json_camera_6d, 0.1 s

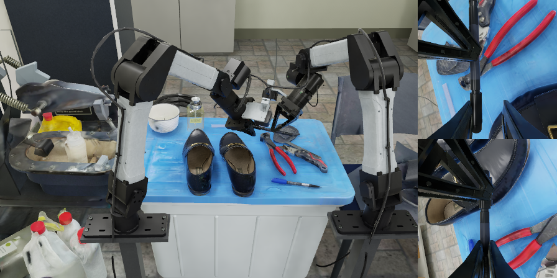R 200 -34 1088, -60 78 15, 31 6 95, 9. L 137 -33 1095, 58 52 63, -35 85 -38, 32. Camera 702, 0 -82 -57
{"right": {"position": [0.200, -0.034, 1.088], "rotation": [-0.734, -0.619, 0.279, 0.313, 0.057, 0.948], "gripper": 0.009}, "left": {"position": [0.137, -0.033, 1.095], "rotation": [0.737, 0.001, -0.676, -0.351, 0.855, -0.382], "gripper": 0.032}}

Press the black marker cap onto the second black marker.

{"right": {"position": [0.202, -0.033, 1.087], "rotation": [-0.732, -0.604, 0.316, 0.341, 0.078, 0.937], "gripper": 0.000}, "left": {"position": [0.122, -0.044, 1.091], "rotation": [0.772, 0.007, -0.636, -0.333, 0.857, -0.394], "gripper": 0.032}}
